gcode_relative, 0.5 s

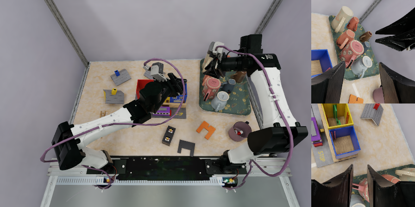R 376 -191 314, 42 76 -49, 91 -35 24, 21. L 309 -64 325, 83 -55 -3, -42 -66 62, 52. Camera -110 21 863, 50 3 -87, 0 -100 -3

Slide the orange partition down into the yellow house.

T1 G91 G1 X-56.2 Y-44.5 Z-96.3 A-9.9 B0.7 C-19.7 S22.3
T2 G91 G1 X10.5 Y-6.1 Z-12.0 A2.1 B-0.5 C-0.2 S52.5
